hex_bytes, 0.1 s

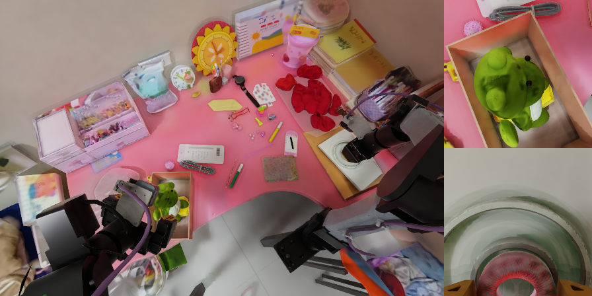R 415 658 279, -8 99 14, 85 0 53, 39. L -162 517 75, 24 79 56, 92 -1 -38, 92. Camera 702, 0 92 40, 100 0 0

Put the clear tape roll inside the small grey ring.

8047FE806800800800A76800800800800800800002
